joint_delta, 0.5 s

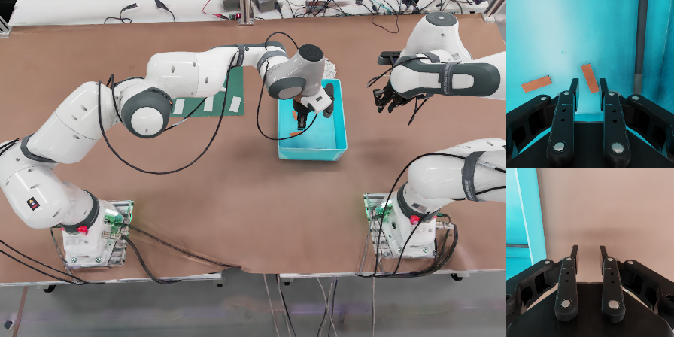R joints 16 -35 -7 -168 -6 133 16, 305 -474 184, -1 0 -100, -2 -100 0, 29. L joints -49 66 -31 -52 29 114 23, 332 -203 68, -1 -3 -100, -99 14 0, 25. Camera -305 -22 1028, 43 0 -90, -3 -100 -2

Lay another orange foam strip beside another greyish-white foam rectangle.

R500500500501500500500501 L500502500506500498501499
